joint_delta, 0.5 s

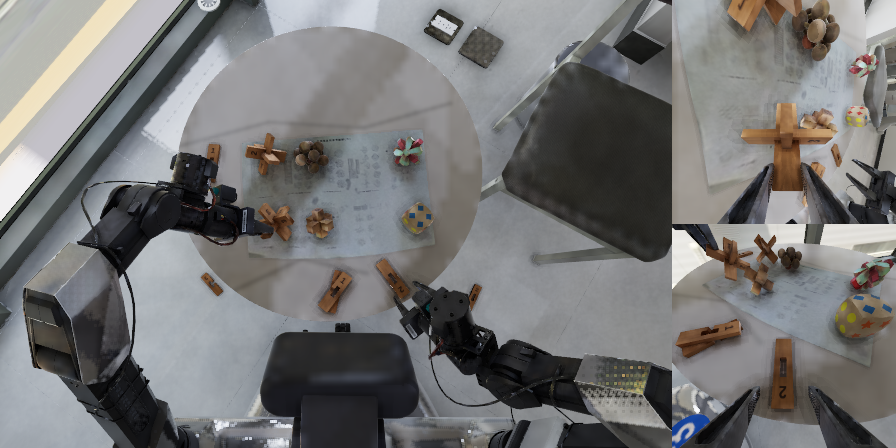R joints 48 81 -27 -24 -23 -8, 264 -133 477, 46 34 -82, 61 -80 1, 46. L joints -14 105 -101 52 -31 -16, 386 158 509, -7 -62 -78, 7 -79 61, 25. Camera 302 0 1161, 15 2 -99, 0 -100 -2

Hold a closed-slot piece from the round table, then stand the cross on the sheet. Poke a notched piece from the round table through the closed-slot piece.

R495523507473501510499 L502504508492500503475
